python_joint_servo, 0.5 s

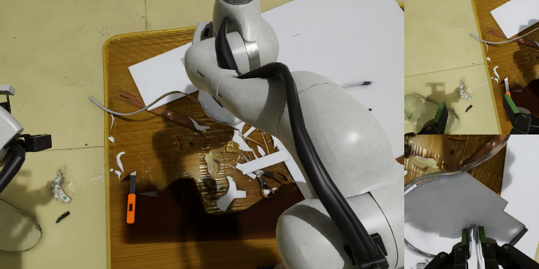R joints 27 7 -11 -119 2 125 -104, 545 -128 220, 0 -1 -100, 87 50 0, 20. L joints 4 -62 4 -161 1 124 9, 342 326 376, 43 1 -90, -1 -100 -1, 86. Camera 80 -37 1098, 34 -2 -94, -5 -100 0
right.servo_j([0.463, 0.115, -0.194, -2.076, 0.027, 2.188, -1.814])
right.gripper.move(0.020)
left.servo_j([0.078, -1.088, 0.076, -2.815, 0.025, 2.172, 0.153])
left.gripper.move(0.086)

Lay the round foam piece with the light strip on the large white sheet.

right.servo_j([0.392, 0.263, -0.216, -1.872, 0.063, 2.126, -1.940])
right.gripper.move(0.000)
left.servo_j([0.031, -1.054, -0.017, -2.877, -0.016, 2.131, 0.071])
left.gripper.move(0.073)
